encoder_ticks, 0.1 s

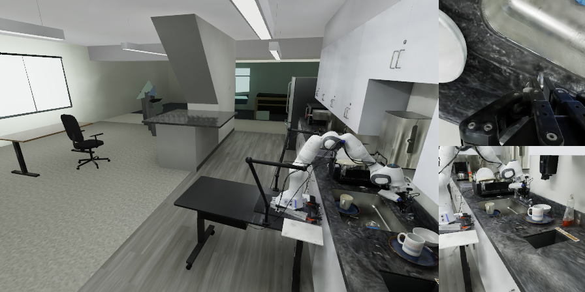R joints -11 22 4 -114 5 157 -43, 696 -77 237, 36 2 -93, -47 87 -16, 10. Camera -16 -1718 1137, -34 88 -32, 93 36 0
1923,2297,2097,754,2105,3830,1559,10

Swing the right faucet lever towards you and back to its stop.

1866,2325,2137,792,2101,3824,1379,0
